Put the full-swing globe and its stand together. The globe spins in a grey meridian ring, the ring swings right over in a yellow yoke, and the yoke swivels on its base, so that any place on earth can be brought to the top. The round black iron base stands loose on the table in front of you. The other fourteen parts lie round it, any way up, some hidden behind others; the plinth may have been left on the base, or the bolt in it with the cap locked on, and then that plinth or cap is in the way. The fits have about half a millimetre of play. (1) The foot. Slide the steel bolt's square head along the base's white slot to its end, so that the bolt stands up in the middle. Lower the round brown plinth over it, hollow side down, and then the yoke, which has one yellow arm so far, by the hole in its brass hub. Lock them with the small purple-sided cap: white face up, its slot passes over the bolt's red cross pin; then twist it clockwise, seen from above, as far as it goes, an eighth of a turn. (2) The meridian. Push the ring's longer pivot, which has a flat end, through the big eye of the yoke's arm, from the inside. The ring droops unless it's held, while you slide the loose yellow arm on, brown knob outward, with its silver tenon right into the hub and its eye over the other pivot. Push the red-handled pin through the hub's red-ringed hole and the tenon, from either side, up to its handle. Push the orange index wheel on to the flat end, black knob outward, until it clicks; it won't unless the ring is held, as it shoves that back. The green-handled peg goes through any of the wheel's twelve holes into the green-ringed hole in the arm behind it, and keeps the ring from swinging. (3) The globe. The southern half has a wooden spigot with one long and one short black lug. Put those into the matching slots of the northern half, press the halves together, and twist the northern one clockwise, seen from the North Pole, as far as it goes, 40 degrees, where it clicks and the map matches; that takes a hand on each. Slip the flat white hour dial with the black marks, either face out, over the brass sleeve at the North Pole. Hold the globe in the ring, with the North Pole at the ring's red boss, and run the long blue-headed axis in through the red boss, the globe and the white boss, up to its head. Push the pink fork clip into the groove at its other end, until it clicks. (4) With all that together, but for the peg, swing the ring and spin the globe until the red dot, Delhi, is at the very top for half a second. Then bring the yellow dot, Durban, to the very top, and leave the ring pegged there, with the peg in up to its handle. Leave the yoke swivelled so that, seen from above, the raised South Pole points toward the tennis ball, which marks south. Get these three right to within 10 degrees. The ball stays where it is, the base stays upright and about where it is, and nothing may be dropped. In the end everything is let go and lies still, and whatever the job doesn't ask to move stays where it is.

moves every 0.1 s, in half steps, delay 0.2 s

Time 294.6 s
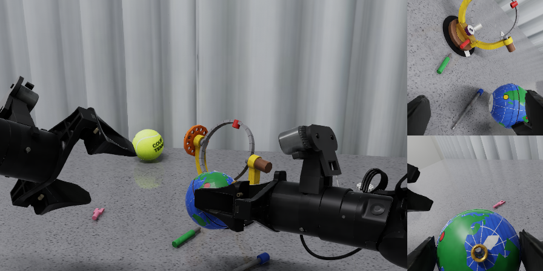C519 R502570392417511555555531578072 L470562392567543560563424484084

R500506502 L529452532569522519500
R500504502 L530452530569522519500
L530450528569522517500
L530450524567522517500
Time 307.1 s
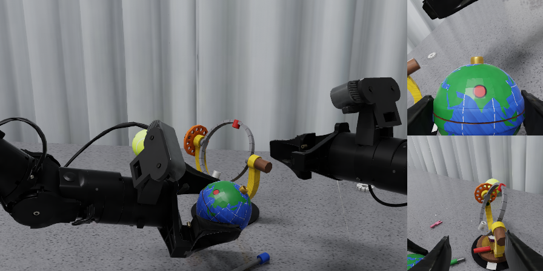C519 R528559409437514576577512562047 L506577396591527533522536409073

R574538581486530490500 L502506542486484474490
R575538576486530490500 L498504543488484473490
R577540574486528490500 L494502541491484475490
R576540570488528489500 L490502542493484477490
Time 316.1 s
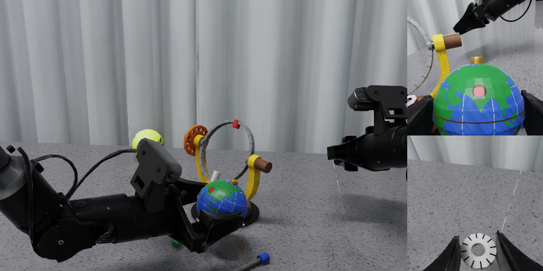C519 R559578447471543586596510527029 L506582409588512547545515412073

R438478458502482514490
R437478456502482514490
R439480456502480514490
R441482456500480514490
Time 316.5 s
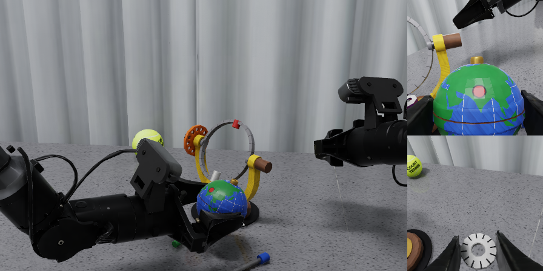C519 R548572439459537583591515538029 L506582409588512547545515412073

R443484453498480514490
R452490462498484512490
R454492460498484512490
R453492454498484514490
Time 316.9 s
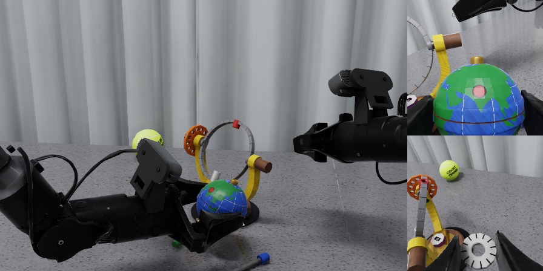C519 R537567431446532578584519550029 L506582409588512547545515412073

R463496463496488513490
R458496461494484515490
R456498458492482515490
R454500456492482515490
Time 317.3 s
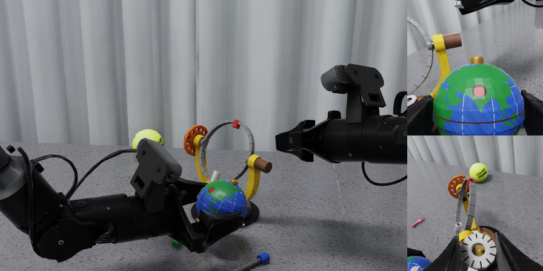C519 R529563422436527572577523560029 L506582409588512547545515412073

R451514468488480516490
R455526484484482516490
R461532495480484517490
R479534507482490513490
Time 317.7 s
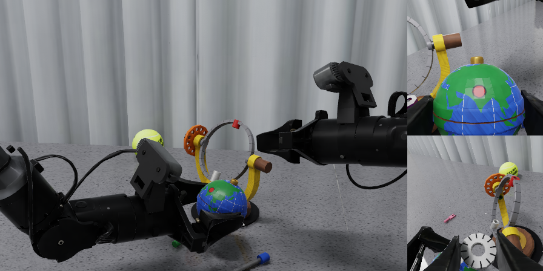C519 R520560414426523563567527569029 L506582409588512547545515412073

R484538512481494511490
R486536512483496508490
R486536514485498508490
R490536516487500508490
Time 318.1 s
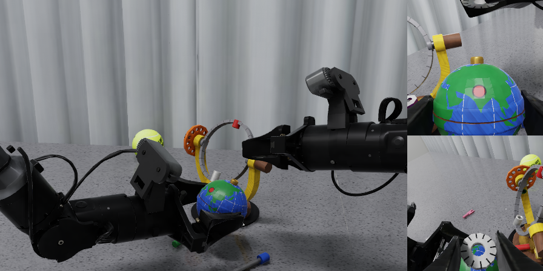C519 R515562411419522555559534573029 L506582409588512547545515412073

R492536517487502508490
R494538517487504508490
R494538517489504508490
R497536519489504506490
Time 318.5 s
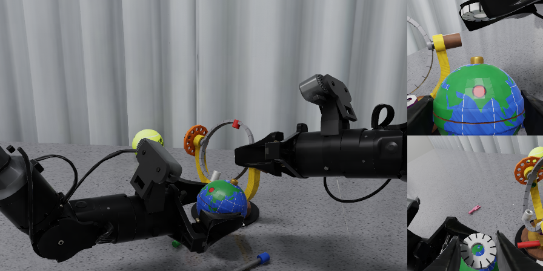C519 R513564410417522552556536574029 L506582409588512547545515412073

R498530518491504505490
R501524520491504505490
R503524520491506505490
R503522520489506506490
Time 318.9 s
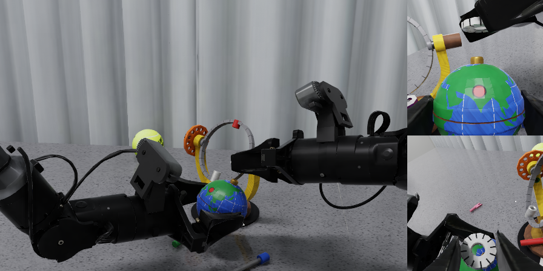C519 R511566410417522551556537575029 L506582409588512547545515412073

R503522520491506505490
R504518516493504505490
R503512510494504503490
R503506504
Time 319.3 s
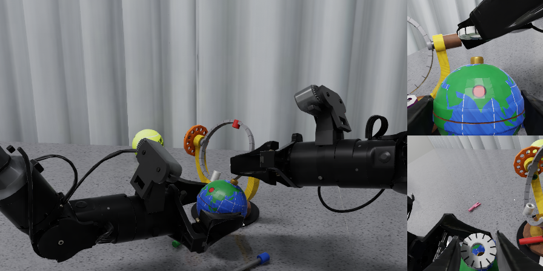C519 R511568411417522552556540573029 L506582409588512547545515412073

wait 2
R498504500
R496508499500500502490
R494512497
R494512497501500504490
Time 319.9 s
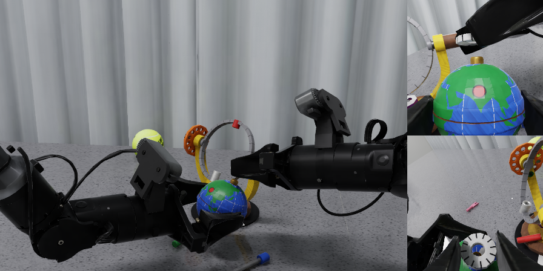C519 R511569412418522552556542571029 L506582409588512547545515412073

R494506497
R495500497
R495498495
R495496495
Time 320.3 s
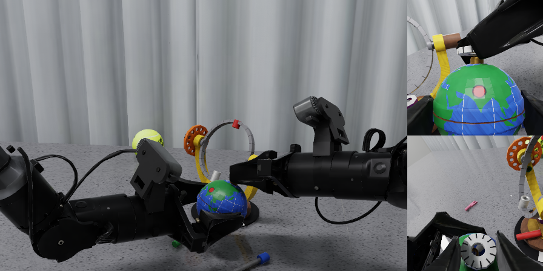C519 R511571412418522553557543570029 L506582409588512547545515412073

R495496495
R495496497
R497496496
R498498498
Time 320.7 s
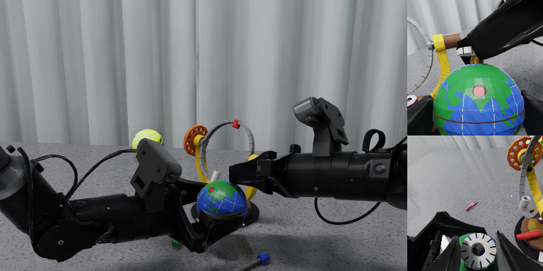C519 R511571412418521553557543570029 L506582409588512547545515412073

hold
hold
hold
R498502500
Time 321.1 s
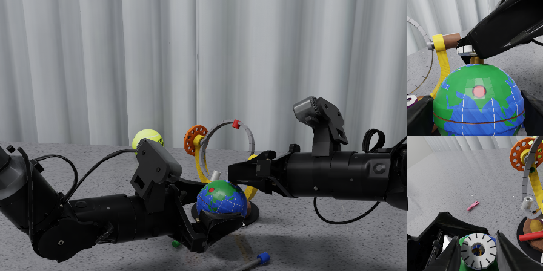C519 R510571411417521553556543571029 L506582409588512547545515412073

R498504498
R498506498
R498506500
R498508500
R498508500
R498506500
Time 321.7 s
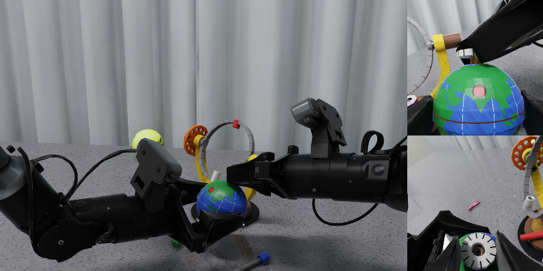C519 R510571411417521552556542571029 L506582409588512547545515412073

R498504500
R500504500
R500506500
R500506500
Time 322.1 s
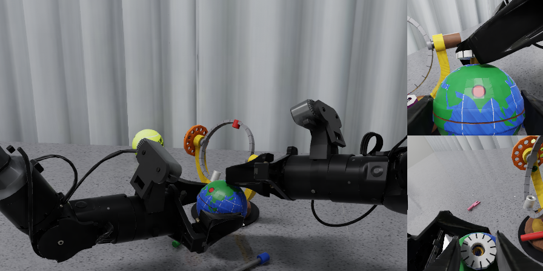C519 R510572411417520552556542571029 L506582409588513547545515412073

R500504500
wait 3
R502500500
R502498500
R504494501
R506492501
R504492501
R502492500
R504490501
R504490501
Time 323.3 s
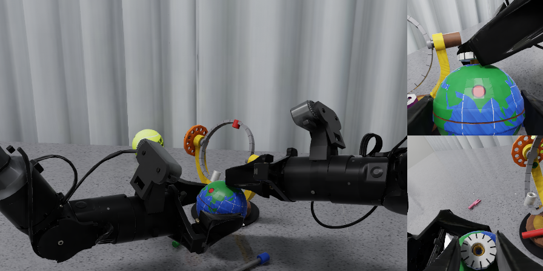C519 R510572411417521552555544571029 L506582409588513547545515412073

R504490501
R505490503
R503490504
R502490502
